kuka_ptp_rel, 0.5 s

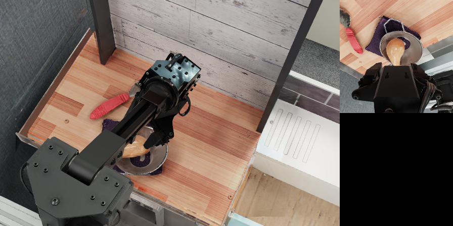R joints -3 12 16 15 80 27, 269 30 113, -34 28 -90, -58 -81 -3, 49. Camera 12 -147 869, 36 18 -91, 45 -89 0

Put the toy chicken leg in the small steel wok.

PTP_REL {A1 -0.05, A2 0.06, A3 -0.15, A4 -0.02, A5 0.10, A6 -0.01}
GRIP(50.2)
